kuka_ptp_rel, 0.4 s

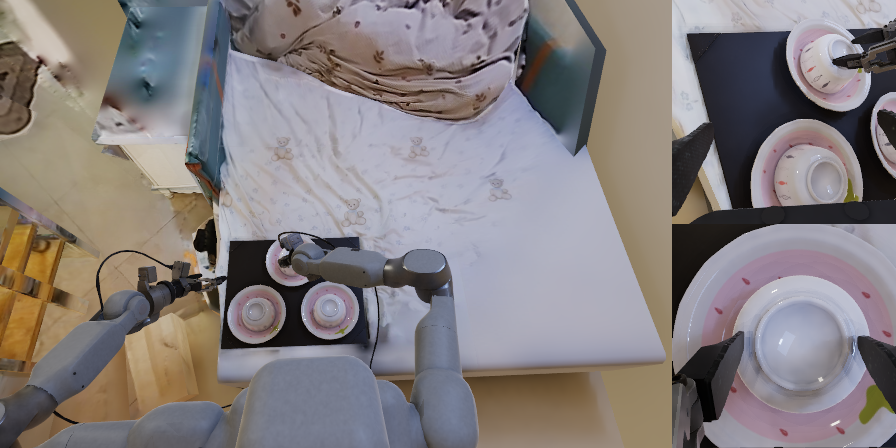R joints 5 79 -76 72 111 -26 39, 544 104 83, 37 21 -90, 50 -86 1, 74. L joints 39 -1 28 -103 -97 20 15, 429 333 221, 47 -49 -74, -23 -87 43, 100. Camera 60 -20 1367, 43 -3 -90, -4 -100 1

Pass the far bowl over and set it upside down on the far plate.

R: PTP_REL {A1 1.21, A2 -5.84, A3 1.45, A4 7.72, A5 1.66, A6 1.47, A7 1.96}
R: GRIP(84.1)
L: GRIP(100.0)
